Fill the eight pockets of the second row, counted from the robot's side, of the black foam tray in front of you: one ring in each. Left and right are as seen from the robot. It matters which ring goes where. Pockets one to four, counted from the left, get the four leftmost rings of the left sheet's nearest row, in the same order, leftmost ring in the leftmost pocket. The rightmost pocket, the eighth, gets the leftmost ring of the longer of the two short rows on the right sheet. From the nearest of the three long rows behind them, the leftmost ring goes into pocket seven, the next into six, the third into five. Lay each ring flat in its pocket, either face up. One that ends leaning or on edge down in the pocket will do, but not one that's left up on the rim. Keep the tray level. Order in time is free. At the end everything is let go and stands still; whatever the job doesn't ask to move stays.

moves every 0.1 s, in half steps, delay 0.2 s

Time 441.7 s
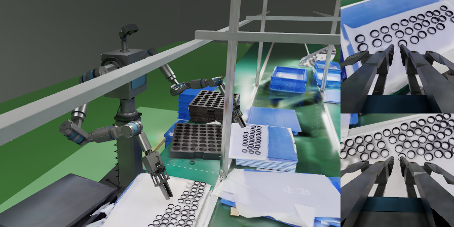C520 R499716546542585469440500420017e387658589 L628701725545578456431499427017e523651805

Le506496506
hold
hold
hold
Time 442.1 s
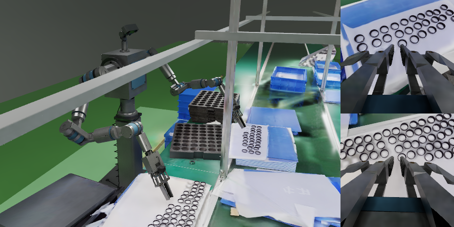C520 R499716545542585469440500420017e388658589 L627701725545578457431499428017e524650806

R504506494 L507506491
R511514490 L515512484
R514518486 L519516476
R518520485 L522518473
R515518488 L520514478
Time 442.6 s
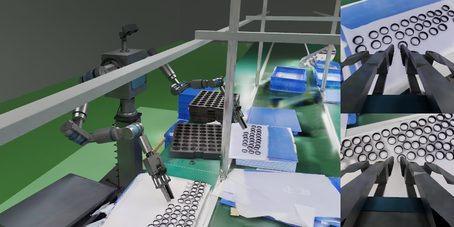C520 R501718544542585469440500420017e389658589 L630703723545578457431499427017e525648804

R511514490 L517510481
R508508493 L510506488
R505504496 L505502492e512484504
R504502499500500500483 L503502497500500500484e512488509
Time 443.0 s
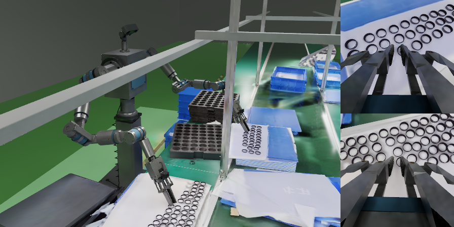C520 R503721541542585469440500420017e392659590 L633706719545578457431499427017e527643800

R502502499500500500483 L503500501502500499484
R500500500500500500493 L503500501500500500493
hold
R490476508 L491476510
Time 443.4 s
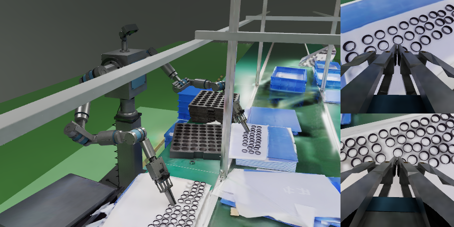C520 R504721541542585469440500420003e392659590 L634706717545578456431499428002e529642801

R480452516 L481450518
R464442524 L469444532
R450442533 L458446543
R467468520 L474472529
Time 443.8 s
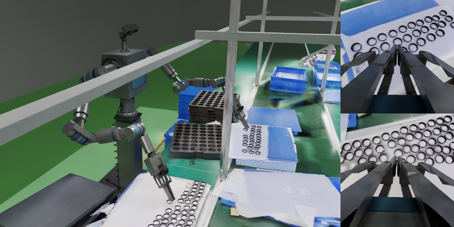C520 R501715543542585469440500420003e390658589 L631699720545578456431499428002e528644803

R489494504 L493496509
hold
hold
hold
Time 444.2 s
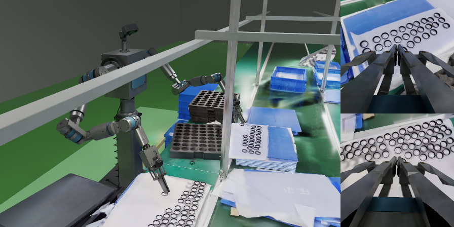C520 R496709547542585469440500420003e385656587 L627693724545578456431500428002e527648808

hold
R505498519 L487502500502500499499
R510498539502498499498 L475504503
R517498577506494498498 L451506505506498500500
R524496606508494497498 L429508504511498500499
R527496622509492497498 L410512505515498499499
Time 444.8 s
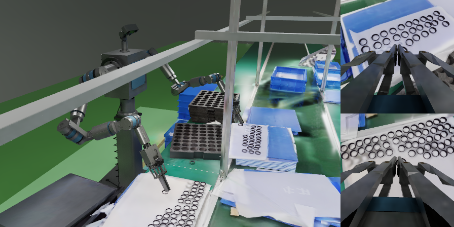C520 R497708553543585470441501419003e386657588 L623694725546578458431501427002e525651808

R529496628511490496498 L401514508516496498499
R527494628513488495498 L396516508518494498500
R527494628515486495498 L398514507520494497500
R529494628514486493498 L398512505523494498500
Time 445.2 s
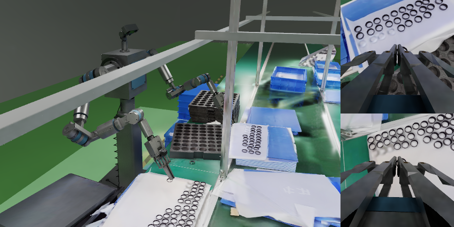C520 R503708578547586479446509416003e390662593 L604696727547582468434509425002e517658807

R530494630514488493498 L398512505523494498500e481510477
R528496630517488494498 L398512505524494496500e484506478
R528496630517486494498 L399512509524496496500
R530494630515486495498 L398510507523496498500
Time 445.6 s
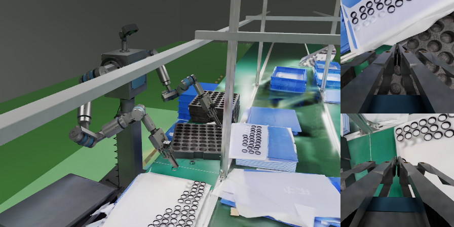C520 R509707605552585493455521413003e395667600 L582699728550585484438523425002e511663801

R530494630516486496498 L398512507523494498500
R530494630515486495498 L400512505520494497500
R528494630515488495498 L400514506520494497500
R527496628512490493498 L410514505516496498500
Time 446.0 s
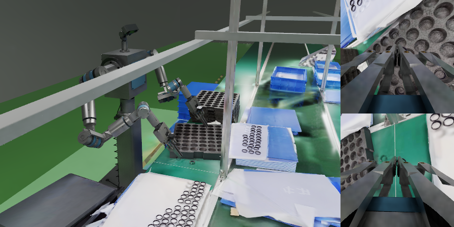C520 R515706633555583509465533412003e402672608 L561701730552585501442536427002e504665793

R529496626512490491498 L418516504513498500500
R526502612509492495498 L430518506510498498500
R522508601508494497498 L440518505508498499500
R518514579506496498498 L455520504
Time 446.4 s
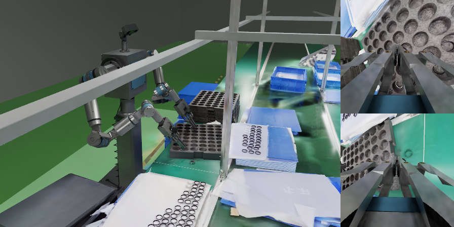C520 R521705660558579520473542413003e408677619 L543704731553584512445545430001e494667787

R514518561 L463520503503498501500
R508516540 L475516501
R505512526 L483510500
R503508509 L492504501
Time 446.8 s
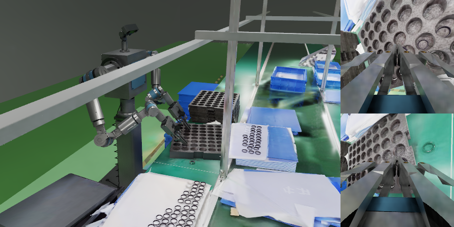C520 R525708675558577524476545414003e411679627 L534708732553583516446548430001e484670784

hold
hold
hold
R497510499 L501512497
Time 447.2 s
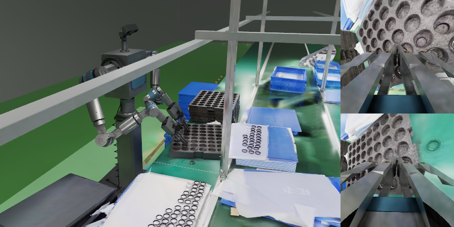C520 R525709677558577524476545414002e411679628 L532709732553583516446548430001e481671784

R496522495 L502524495
R499528496 L501530496
R499530498 L500530500
R498522501 L499522503e481508507
R499514498 L498514501e478508504
